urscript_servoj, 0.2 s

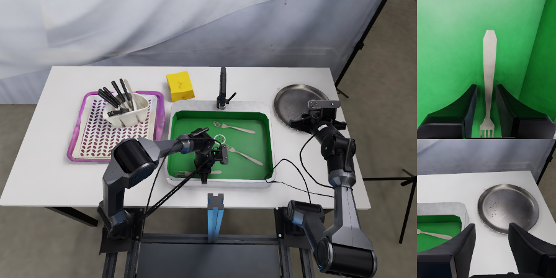R joints -4 52 -42 9 33 -11, 283 -339 266, 80 -7 -60, -8 -100 1, 39. L joints -55 113 -68 -5 52 39, 195 15 27, -7 0 -100, -100 -3 7, 24. Camera -170 3 974, 47 -1 -88, -2 -100 0
servoj([-0.0707, 0.9118, -0.7287, 0.1554, 0.5701, -0.1942]) # right
rq_move(155) # right
servoj([-0.9685, 1.9735, -1.1872, -0.0872, 0.9107, 0.6854]) # left
rq_move(194) # left

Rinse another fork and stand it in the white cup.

rq_move(152) # right
servoj([-0.9708, 1.9874, -1.1769, -0.0889, 0.8879, 0.6908]) # left
rq_move(197) # left
